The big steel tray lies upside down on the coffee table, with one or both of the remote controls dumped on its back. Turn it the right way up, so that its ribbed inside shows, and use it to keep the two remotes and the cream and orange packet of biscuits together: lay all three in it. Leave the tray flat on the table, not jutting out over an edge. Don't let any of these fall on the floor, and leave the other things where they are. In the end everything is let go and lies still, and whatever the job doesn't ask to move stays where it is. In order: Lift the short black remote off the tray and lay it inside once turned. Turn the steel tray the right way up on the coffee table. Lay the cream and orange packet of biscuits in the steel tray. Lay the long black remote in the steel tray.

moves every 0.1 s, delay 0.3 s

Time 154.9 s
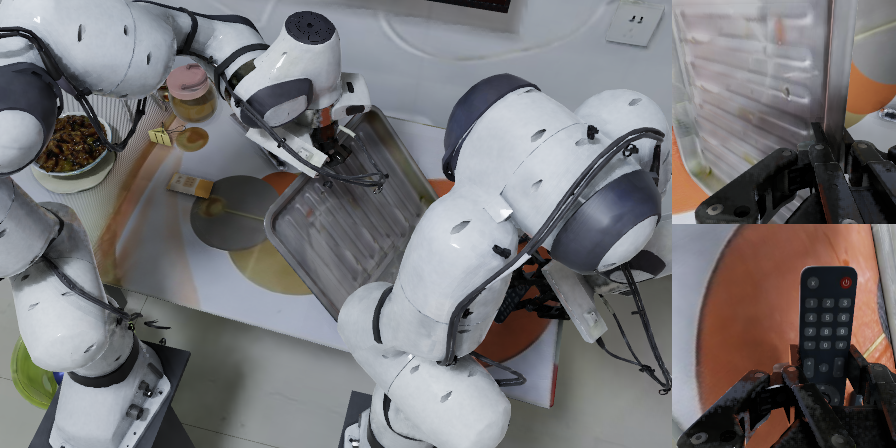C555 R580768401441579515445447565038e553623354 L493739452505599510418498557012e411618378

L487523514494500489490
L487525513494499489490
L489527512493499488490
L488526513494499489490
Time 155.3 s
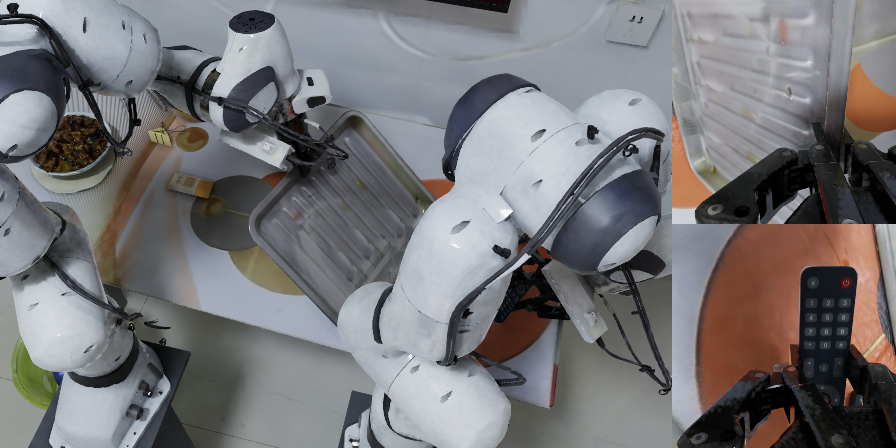C555 R580768401441579515445447565038e553623354 L487747456518598500419515556012e412619381

L490526513494500490490
L491528512493499489490
L490527512494499490490
L491527511495499491490
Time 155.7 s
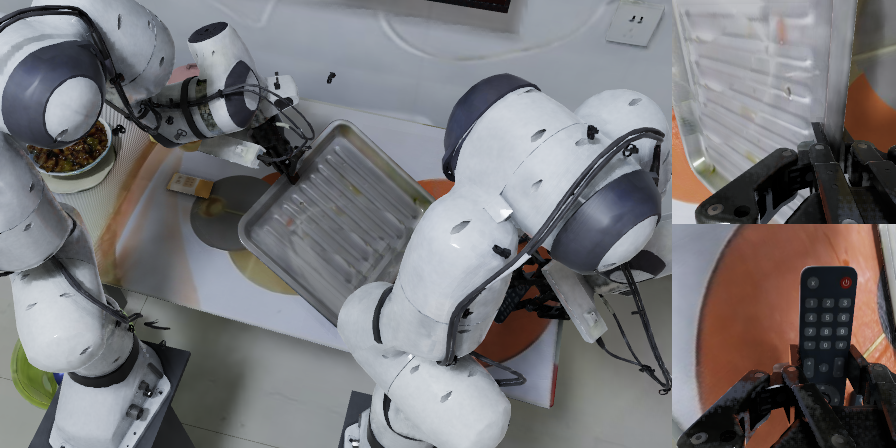C555 R580768401441579515445447565038e553623354 L482757459534594490423534554012e420621386

L493526509495499491490
L492528508494499491490
L494518507497499495490
L495514506496499494490
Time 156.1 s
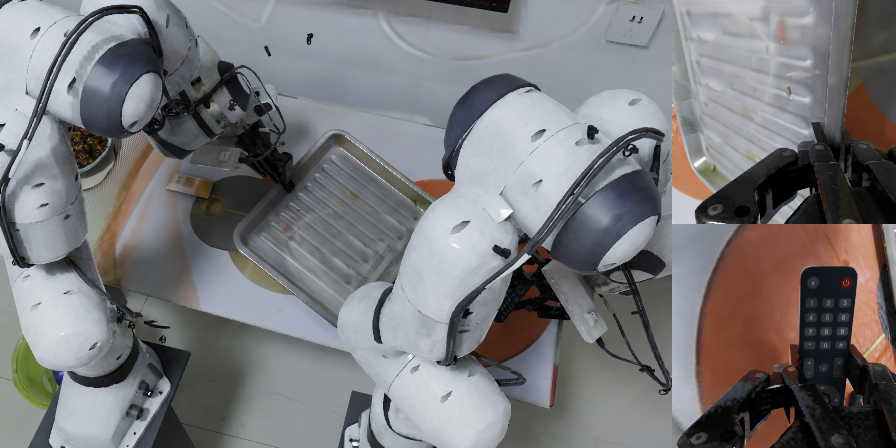C555 R580768401441579515445447565038e553623354 L479769462550584480430553549012e432626395

L495513505495499493490
L494515506494499492490
L495512507496499494490
L498509504498499497490
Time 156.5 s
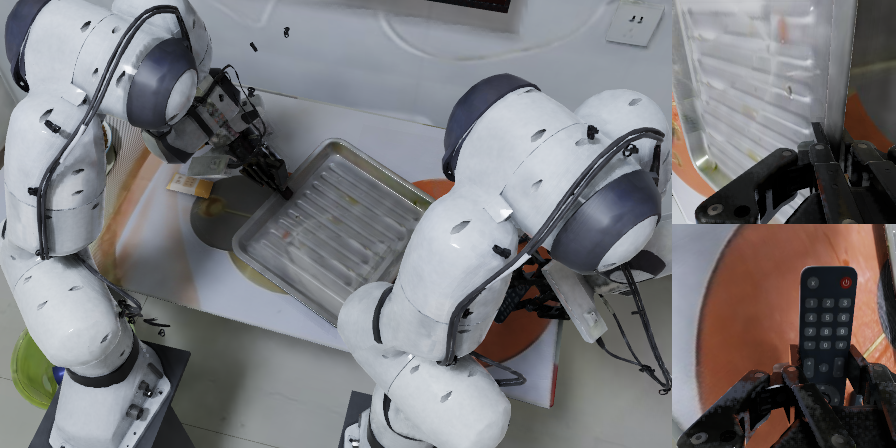C555 R580768401441579515445447565038e553623354 L478775462557578475436562545012e438631403

L496510504
L496510503
L496511503500498501490
L496511503
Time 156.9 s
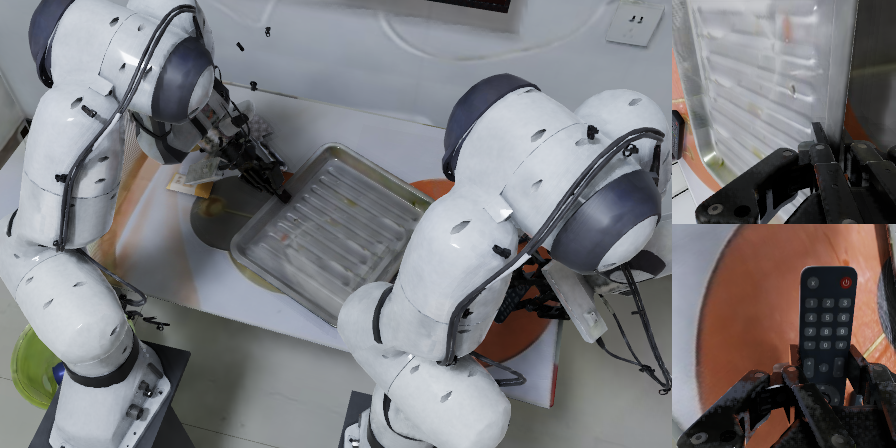C555 R580768401441579515445447565038e553623354 L478778463563571470441569542011e441637410

L496508503
L496506503
L495504503
L495504503
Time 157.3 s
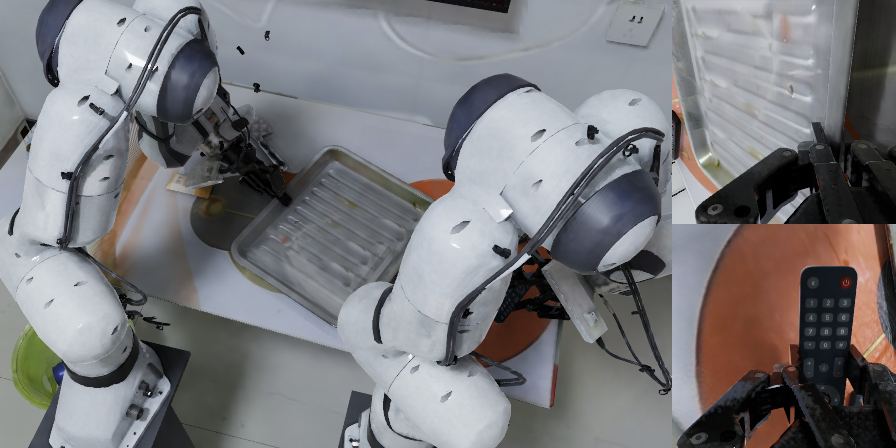C555 R580768401441579515445447565038e553623354 L478781463564571471442570541012e441638411

L495504503
L495504503
L496504503
L498502502
hold
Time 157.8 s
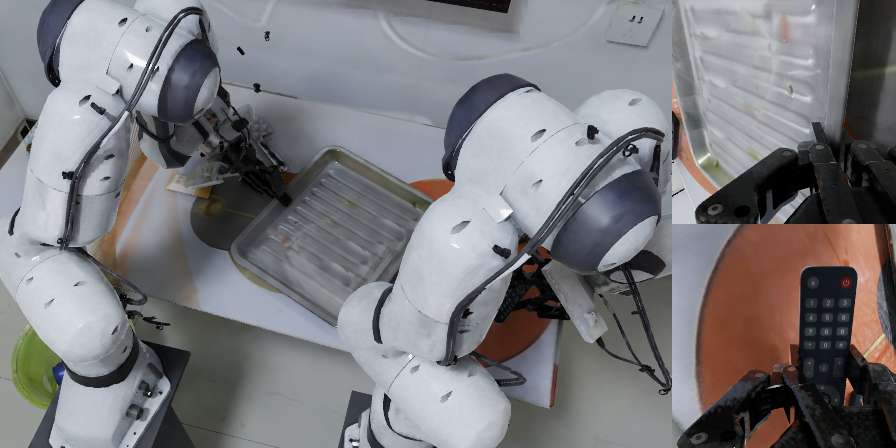C555 R580768401441579515445447565038e553623354 L478781463564571471441569541012e442638412

hold
hold
hold
R487501508500500498490 L501499499499500499514
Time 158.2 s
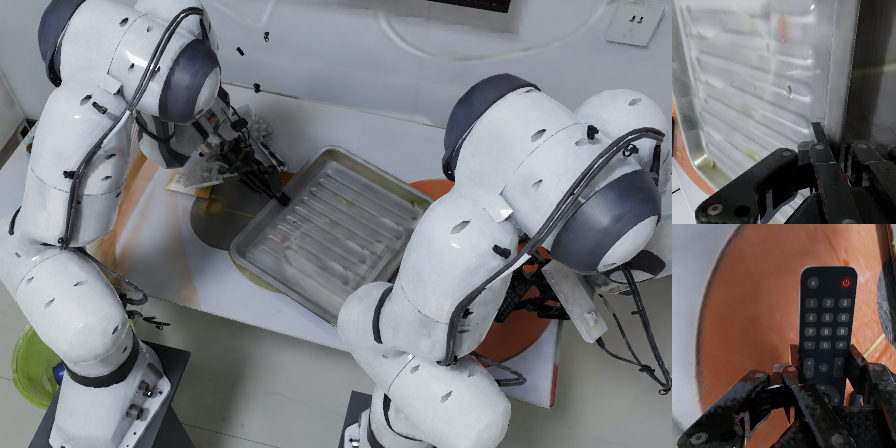C555 R580768401441579515445447565038e553623354 L477782464563572471440569541012e442639412

R474501515500499495490 L502498499499500499508
R466501519499499493490 L502497498500500499508
R469500518498499492490 L504496498500501500511
R472500517499499493490 L505495496500501500510
